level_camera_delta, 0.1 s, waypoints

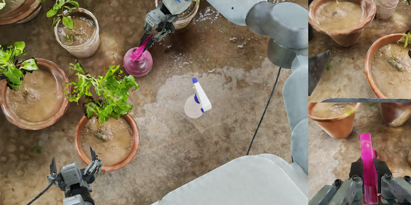R -36 1272 386, -53 61 -58, -74 1 68, 13. L -225 1227 80, -25 58 78, 95 0 31, 101. Camera 1460, 0 98 17, 100 0 0

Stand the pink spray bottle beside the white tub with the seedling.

R502500500501501500487
